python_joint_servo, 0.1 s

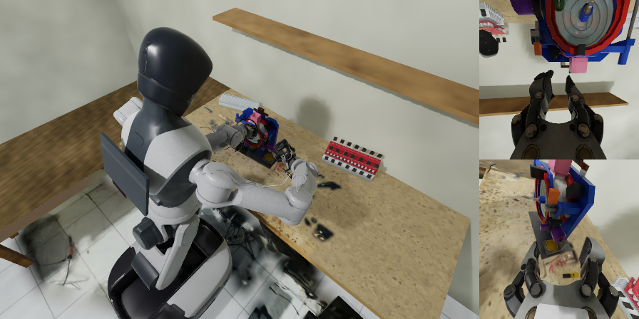R joints -18 -36 -1 -70 -56 -33 -35, 520 -167 203, 37 90 -24, 91 -29 31, 82. L joints 66 -106 -43 -103 -53 -44 77, 472 -26 299, 87 9 -48, -11 99 -1, 21. Camera -269 -590 1164, 47 43 -77, 67 -74 0
right.servo_j([-0.317, -0.628, -0.026, -1.229, -0.981, -0.574, -0.606])
right.gripper.move(0.082)
left.servo_j([1.148, -1.856, -0.757, -1.789, -0.918, -0.762, 1.352])
left.gripper.move(0.021)

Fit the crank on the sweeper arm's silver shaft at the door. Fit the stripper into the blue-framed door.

right.servo_j([-0.361, -0.573, -0.013, -1.333, -0.875, -0.475, -0.492])
right.gripper.move(0.074)
left.servo_j([1.248, -1.783, -0.773, -1.919, -0.921, -0.700, 1.307])
left.gripper.move(0.022)
